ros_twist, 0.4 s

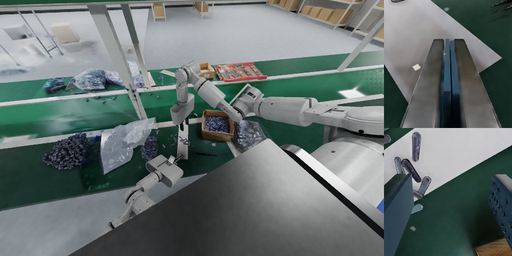R 511 -233 93, 0 0 -100, 48 -88 0, 44. L 378 -139 15, 38 -80 -47, -91 -42 -1, 0. Base. Head -28 52. Camera 54 -29 689, 55 -31 -78, -49 -87 0

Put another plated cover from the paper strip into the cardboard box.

right_twist: {linear: {x: -0.004, y: 0.067, z: -0.130}, angular: {x: -0.01, y: 0.01, z: -0.36}}
right_gripper: {position: 0.044}
left_twist: {linear: {x: 0.000, y: 0.000, z: 0.000}, angular: {x: 0.00, y: 0.00, z: 0.00}}
left_gripper: {position: 0.000}
cmd_vel: {linear: {x: 0.000, y: 0.000}, angular: {z: 0.000}}
head: {pan: 0.00, tilt: 0.00}
